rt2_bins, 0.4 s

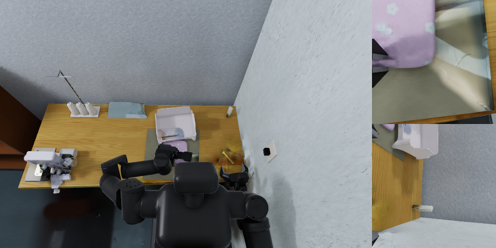R 257 -220 177, 96 15 -24, 15 -99 -1, 107. L 301 108 32, -2 -7 -100, -99 13 1, 9. Camera -131 35 1338, 48 0 -88, 1 -100 1

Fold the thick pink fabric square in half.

0 128 128 128 128 128 128 0 128 128 128 128 128 128 255
